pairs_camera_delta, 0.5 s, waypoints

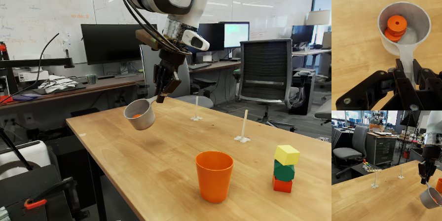R -21 -40 637, -30 88 36, -43 -47 77, 20. Camera 313, -5 -95 -30

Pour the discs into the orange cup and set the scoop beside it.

position x=+51 y=-7 z=-64 rotation rx=+13.0 ry=-20.0 rz=-12.9 grip=-19
